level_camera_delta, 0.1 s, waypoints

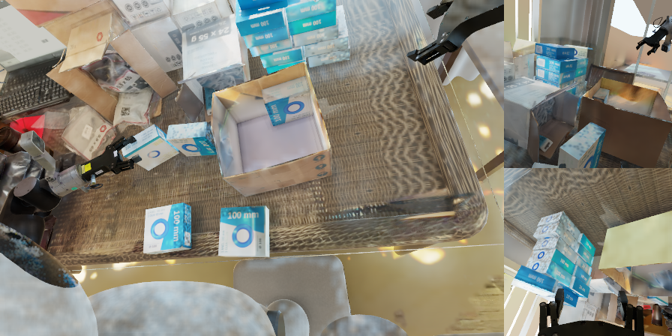R 179 400 366, -45 77 46, -49 22 -84, 69. L -482 541 311, 87 17 46, 48 -17 -86, 69. Camera 718, -26 89 37, 96 28 0

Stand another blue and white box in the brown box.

R500500500500500500500 L497507517501507509501
